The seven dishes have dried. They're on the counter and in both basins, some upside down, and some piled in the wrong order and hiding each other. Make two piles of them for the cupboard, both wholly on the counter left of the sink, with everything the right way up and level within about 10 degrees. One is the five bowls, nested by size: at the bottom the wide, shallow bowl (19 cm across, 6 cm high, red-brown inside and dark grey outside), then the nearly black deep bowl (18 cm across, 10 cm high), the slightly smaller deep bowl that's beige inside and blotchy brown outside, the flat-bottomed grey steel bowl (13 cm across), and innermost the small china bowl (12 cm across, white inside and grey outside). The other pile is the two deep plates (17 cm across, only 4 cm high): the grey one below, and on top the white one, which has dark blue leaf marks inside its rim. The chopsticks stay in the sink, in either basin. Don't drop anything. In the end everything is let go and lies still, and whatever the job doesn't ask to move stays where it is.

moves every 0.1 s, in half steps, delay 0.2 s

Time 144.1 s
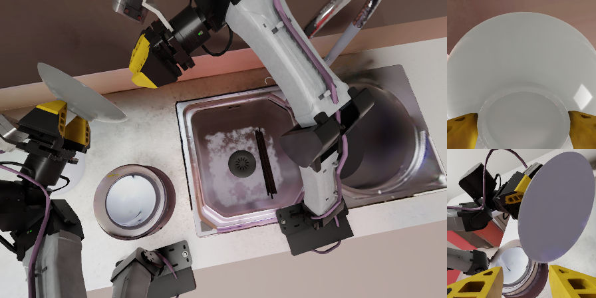C577 R462589302418528450466545582035 L429603294532498595512401494068

R503494497 L496500501
R503498499 L496502501
L497504501
hold
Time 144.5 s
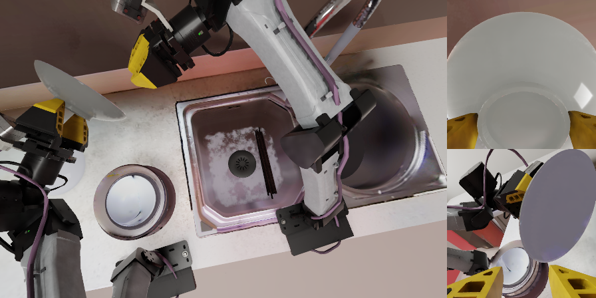C577 R462588301418528450465545582035 L429602294532497595513401493068

L497504501
hold
hold
hold
hold
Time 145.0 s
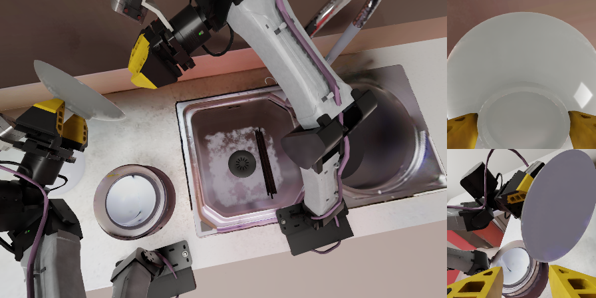C577 R462588301418528450465544582035 L429602294532497595514401492068

hold
R486504491
R472506483
R455506469
R447502469
